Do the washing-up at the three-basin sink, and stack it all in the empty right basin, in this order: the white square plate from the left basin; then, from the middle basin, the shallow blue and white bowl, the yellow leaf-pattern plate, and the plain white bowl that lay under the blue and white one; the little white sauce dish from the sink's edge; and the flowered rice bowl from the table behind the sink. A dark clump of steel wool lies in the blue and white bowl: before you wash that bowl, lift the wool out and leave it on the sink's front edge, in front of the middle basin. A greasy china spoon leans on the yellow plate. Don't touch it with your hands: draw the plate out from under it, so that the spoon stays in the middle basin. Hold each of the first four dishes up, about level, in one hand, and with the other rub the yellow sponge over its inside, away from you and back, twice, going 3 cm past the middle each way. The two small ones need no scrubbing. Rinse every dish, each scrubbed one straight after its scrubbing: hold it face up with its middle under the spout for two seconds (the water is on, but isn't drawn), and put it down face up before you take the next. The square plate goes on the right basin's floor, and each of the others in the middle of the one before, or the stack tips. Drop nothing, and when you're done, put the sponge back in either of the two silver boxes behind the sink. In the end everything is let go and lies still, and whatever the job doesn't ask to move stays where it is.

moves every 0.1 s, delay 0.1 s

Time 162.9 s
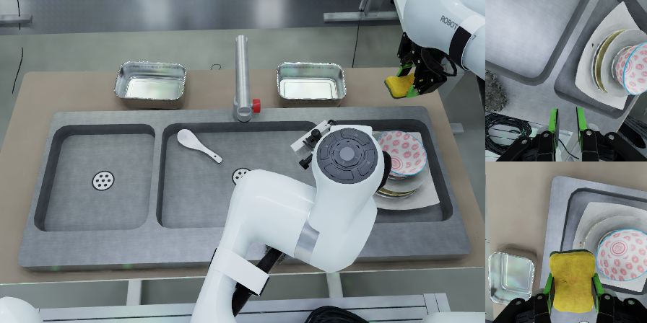C562 R591672388500600501527501404044e601587269 L555682325528592527573462557022e465633213

R480512525501484500490
R479512526501484500490
R480513526501484500490
R480513525501485499490
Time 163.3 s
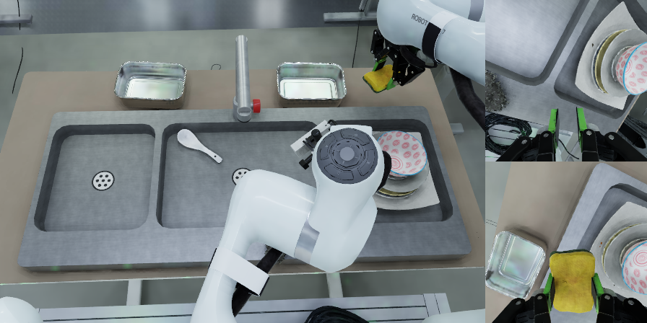C562 R582677398500600503550502413044e600590280 L555682325528592527573462557022e465633213

R480512526501485499490
R479513526501484500490
R480513526500484500490
R480513526500484500490
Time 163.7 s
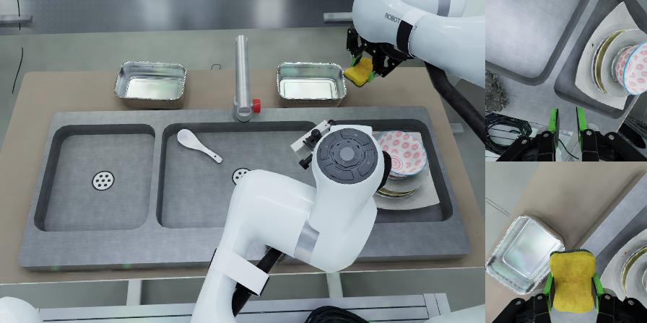C562 R573683408500600504568503427044e599595290 L555682326528592527573462557022e465633213

R479513525501484500490
R479513523501484500490
R480516521501484499490
R478519518501484499490
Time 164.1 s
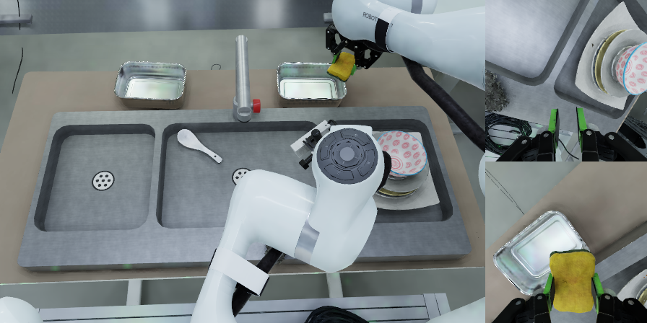C562 R565689417499600505584504446044e598601301 L555682326528592527573462557022e465633213

R478523515501484500490
R479523512501484500490
R483525510500487500490
R485528508501490500490
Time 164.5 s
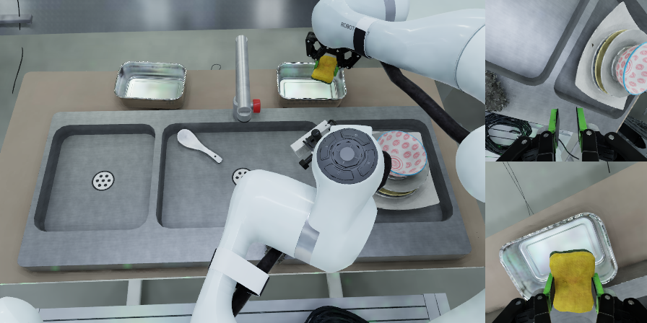C562 R556699422498600506594504467044e596607308 L555682326528592527573462557022e465633213

R492531505501494500490
R497532503
R500531501
R500528501
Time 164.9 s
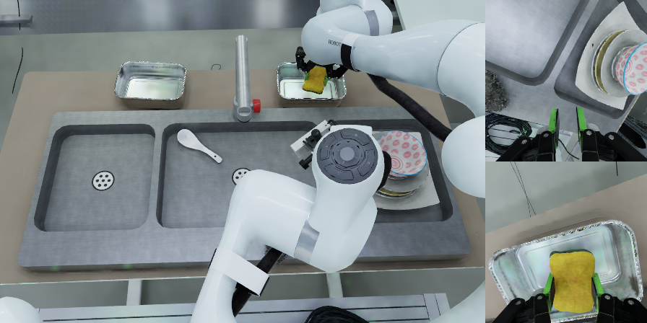C562 R552712424497600506596504474044e594612313 L555682325528592527573462557022e465633213

R500522500
R500516501
R500510501
R500507501
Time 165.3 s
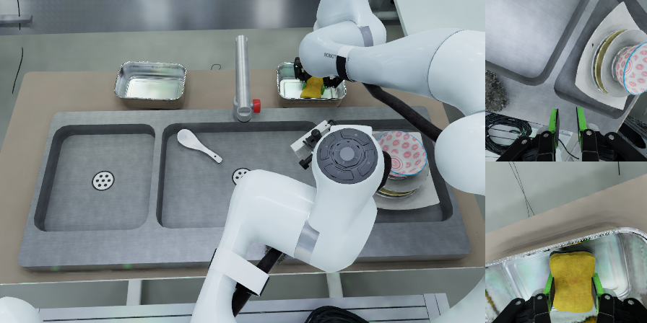C562 R552720424497600506596504474044e594615315 L555682325528592527573462557022e465633213

R500503500500500500524
R500501500500500500524
R500500500500500500524
R500500500500500500518
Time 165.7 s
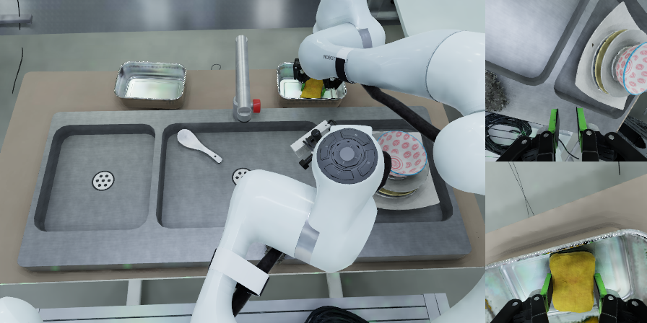C562 R552721424497600506596504474054e594615315 L555682325528592527573462557022e465633213

R500500500500500500510
hold
hold
hold
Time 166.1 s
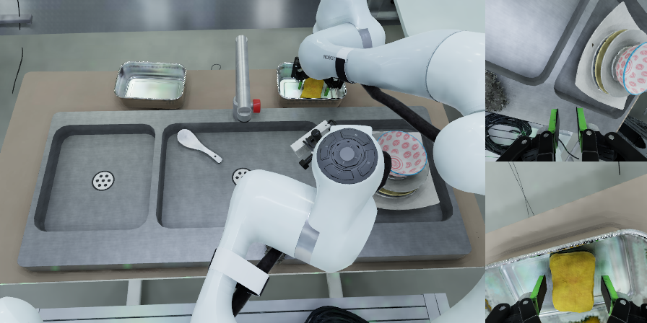C562 R552721424497600506596504474068e594615315 L555682325528592527573462557022e465633213

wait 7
R500490500
R500479500
R501461499
R500451499
R500458499
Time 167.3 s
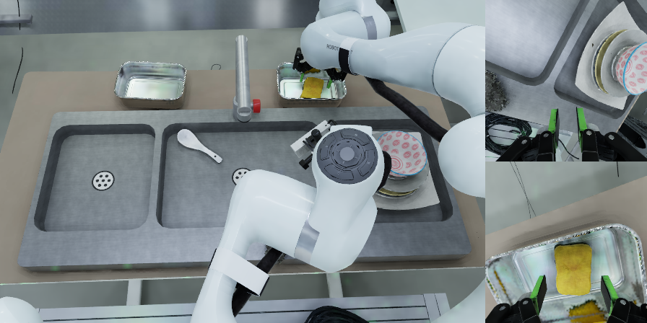C562 R552710424497600507596505474068e594612313 L555682325528592527573462557022e465633213

R499471499
R500491500
hold
hold
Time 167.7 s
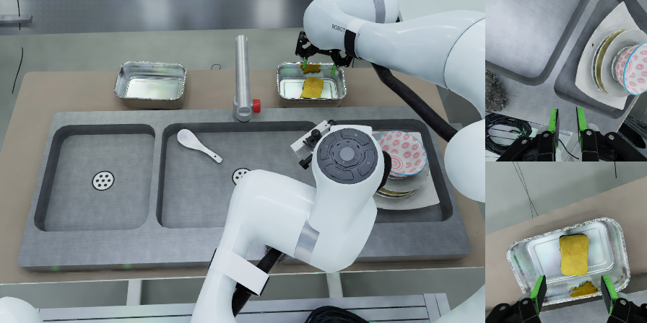C562 R552700424497600507596504474068e594609310 L555682325528592527573462557022e465633213

hold
hold
hold
hold
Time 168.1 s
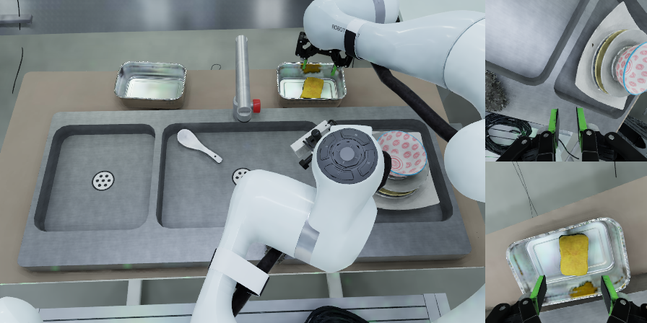C562 R552700424497600506596504474068e594609310 L555682325528592527573462557022e465633213

hold
hold
hold
hold
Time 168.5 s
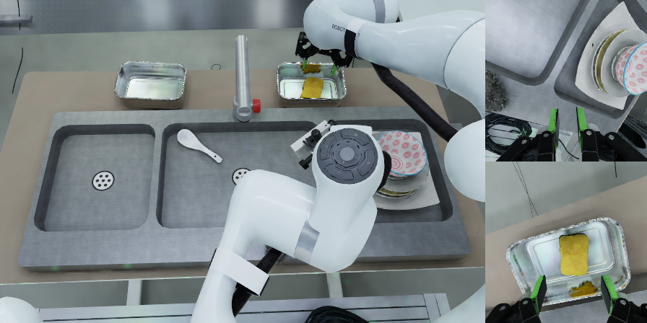C562 R552700424497600506596504474068e594609310 L555682325528592527573462557022e465633213

hold
hold
hold
hold
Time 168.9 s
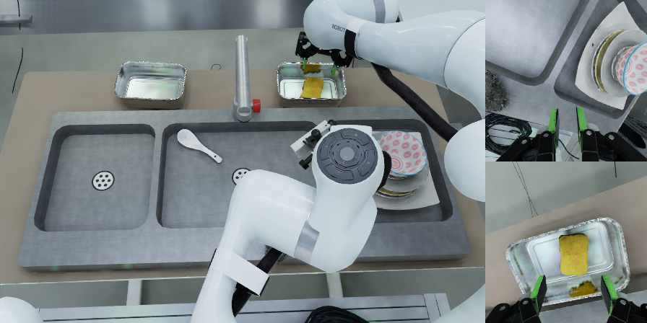C562 R552700424497600506596504474068e594609310 L555682325528592527573462557022e465633213

hold
hold
hold
hold
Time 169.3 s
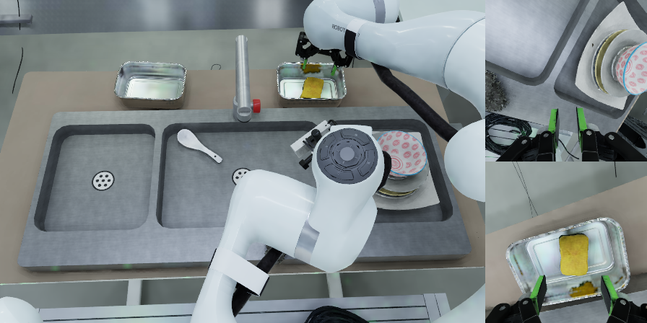C562 R552700424497600506596504474068e594609310 L555682325528592527573462557022e465633213

done
